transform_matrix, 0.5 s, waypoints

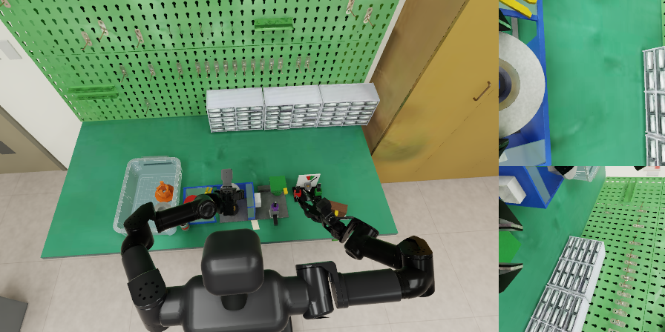R 423 -299 294, 84 48 -25, 53 -83 18, 34. L 520 17 197, 64 -2 -77, -5 -100 -1, 99. Camera -109 -39 1425, 53 -3 -85, -8 -100 -1
right matrix: 0.127 0.526 0.841 0.423 0.282 -0.832 0.478 -0.299 0.951 0.177 -0.254 0.294; gripper: 0.034
left matrix: 0.766 -0.046 0.641 0.520 -0.042 -0.999 -0.021 0.017 0.642 -0.011 -0.767 0.197; gripper: 0.099

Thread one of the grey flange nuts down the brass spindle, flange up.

right matrix: 0.126 0.527 0.841 0.423 0.283 -0.831 0.478 -0.299 0.951 0.177 -0.254 0.294
left matrix: 0.763 -0.043 0.645 0.520 -0.037 -0.999 -0.023 0.018 0.645 -0.006 -0.764 0.165; gripper: 0.084
